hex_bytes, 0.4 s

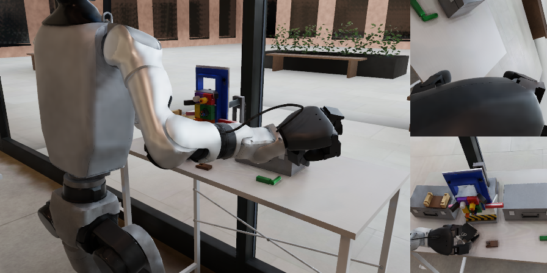R 235 231 676, 49 60 63, 70 -71 13, 75, tips -30 42 129, -32 129 127, -56 47 56. L -81 356 983, 60 79 17, 35 -6 -94, 57, tips 14 44 127, 13 111 132, 44 34 51. Camera 381, 0 30 95, 100 0 0

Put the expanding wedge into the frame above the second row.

8008008008008008002918008008008008008008008008009839F746C8788D2621DC7800800800800800800800800800
